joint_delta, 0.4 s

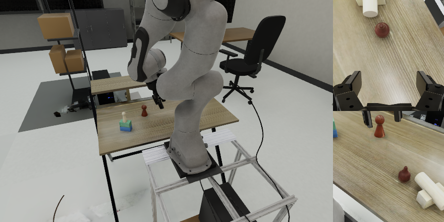R joints -11 -24 31 -171 -4 136 93, 257 24 123, -15 -32 -94, -89 46 -2, 66. Camera -562 304 663, 77 -29 -57, -35 -94 0

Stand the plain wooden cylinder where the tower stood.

R279588531482217561555499
